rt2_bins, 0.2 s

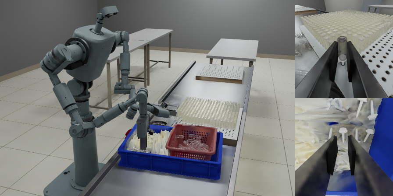R 457 -312 81, 1 0 -100, 18 -98 0, 17. L 496 148 97, 62 71 -34, 75 -66 -2, 14. Camera 973 -1678 889, -32 88 -34, 94 34 0

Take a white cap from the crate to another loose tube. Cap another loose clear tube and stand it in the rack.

0 128 128 128 128 128 128 203 128 128 125 128 128 128 255
